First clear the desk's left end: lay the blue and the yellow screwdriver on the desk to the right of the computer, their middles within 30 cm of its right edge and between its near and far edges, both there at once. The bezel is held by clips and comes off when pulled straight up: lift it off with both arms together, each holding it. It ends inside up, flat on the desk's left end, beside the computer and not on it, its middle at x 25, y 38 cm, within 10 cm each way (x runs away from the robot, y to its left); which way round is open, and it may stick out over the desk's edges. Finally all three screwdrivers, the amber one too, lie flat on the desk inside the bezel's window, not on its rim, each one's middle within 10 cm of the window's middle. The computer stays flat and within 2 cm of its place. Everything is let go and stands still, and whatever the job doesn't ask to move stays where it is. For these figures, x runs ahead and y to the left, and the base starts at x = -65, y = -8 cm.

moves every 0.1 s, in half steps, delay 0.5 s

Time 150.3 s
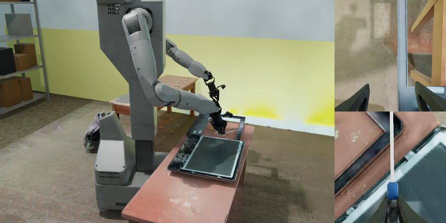C520 R592700703534591524555502416013e493614627 L603692840541590488470501405057e490588871 E500562

R556508652500458496490e600474631
R546526631502470496490e571486633
R536542598500484496490e542496621
R522554575500492498490e521504613
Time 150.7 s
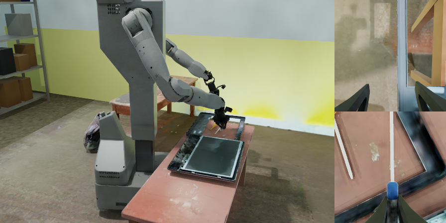C520 R598701727524591533578502437013e511611640 L603692840541590488470501405057e490588871 E500562

R504556550
R499546534
R499532516
R500526506
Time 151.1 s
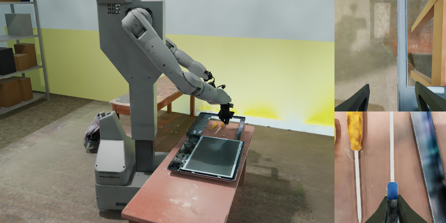C520 R608704748521590538588499453013e525609659 L603692840541590488470501405057e490588871 E500562

R498516504
R498510502
R496504504
R495500508
